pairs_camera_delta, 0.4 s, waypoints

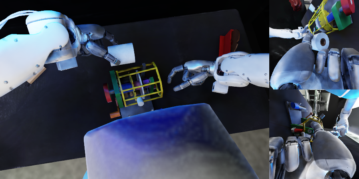R 149 -16 713, -73 66 18, 24 49 -84, 42, tips -51 -69 203, -49 -123 203, -26 -75 100, -5 -78 94, 13 -85 83. L -65 -105 600, 55 53 65, -14 -70 70, 59, tips -51 63 199, -51 135 200, -25 76 99, -4 78 94, 15 84 84. Camera 814, 0 -26 -97

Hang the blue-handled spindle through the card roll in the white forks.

R: position x=-19 y=+92 z=+46 rotation rx=-4.4 ry=-4.9 rz=+14.6 grip=-2 thumb thumb_x=+0 thumb_y=-1 thumb_z=+0 index index_x=+0 index_y=+1 index_z=+0 | L: position x=+0 y=+0 z=+0 rotation rx=+0.0 ry=+0.0 rz=+0.1 grip=-44 thumb thumb_x=+0 thumb_y=+0 thumb_z=+0 index index_x=+0 index_y=+0 index_z=+0
